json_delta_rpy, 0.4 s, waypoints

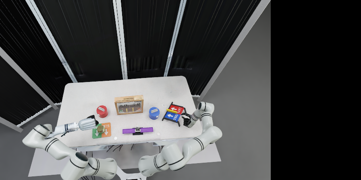R 374 -442 60, 82 42 -38, -25 -33 -91, 25, tips -16 97 110, -32 119 134, -29 87 77, -41 86 60, -60 81 54. L 344 249 163, 51 -11 -85, -19 -98 1, 0, tips 13 98 100, 39 103 131, 36 84 80, 49 85 63, 64 81 53. Camera -121 -46 1233, 55 -2 -83, -6 -100 -1

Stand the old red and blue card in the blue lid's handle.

{"right": {"position": {"x": 11.1, "y": 15.9, "z": -9.5}, "rotation": {"roll": -0.2, "pitch": -0.1, "yaw": 0.2}, "grip": 0.22, "thumb": {"thumb_x": 0.1, "thumb_y": 0.2, "thumb_z": -0.4}, "index": {"index_x": 0.0, "index_y": 0.5, "index_z": 0.1}, "little": {"little_x": -0.1, "little_y": 0.0, "little_z": 0.1}}, "left": {"position": {"x": 0.1, "y": -0.1, "z": 0.0}, "thumb": {"thumb_x": 0.1, "thumb_y": 0.0, "thumb_z": 0.2}, "index": {"index_x": -0.1, "index_y": -0.4, "index_z": -0.2}, "little": {"little_x": -0.1, "little_y": 0.0, "little_z": -0.1}}}
